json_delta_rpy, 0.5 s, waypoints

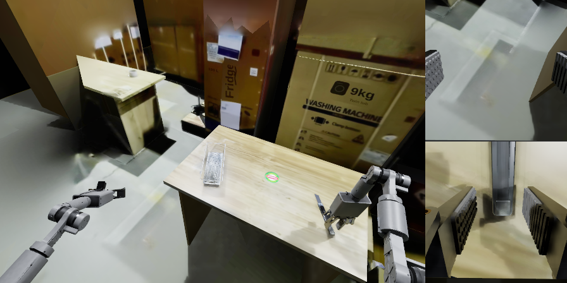R 482 -497 38, 0 1 -100, -6 -100 -1, 39. L 607 436 98, 74 -1 -67, -1 -100 1, 81. Base. Camera 57 1 838, 77 0 -64, 1 -100 0

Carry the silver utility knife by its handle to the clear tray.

{"right": {"position": {"x": 2.7, "y": 0.8, "z": -7.6}, "rotation": {"roll": 0.1, "pitch": 0.0, "yaw": 0.7}, "grip": 0.50}, "left": {"position": {"x": -0.2, "y": 0.2, "z": 0.0}, "rotation": {"roll": -0.1, "pitch": -0.1, "yaw": 0.0}}}
